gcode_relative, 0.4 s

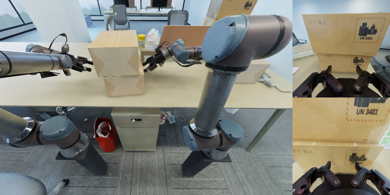R 480 13 96, -12 84 -53, 99 14 0, 87. L 392 352 151, 17 -89 -41, -98 -19 0, 88. Camera -278 -18 514, 72 1 -69, 1 -100 0

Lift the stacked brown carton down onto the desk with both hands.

T1 G91 G1 X-1.5 Y0.1 Z-23.8 A-1.0 B-0.1 C0.4 S87.6
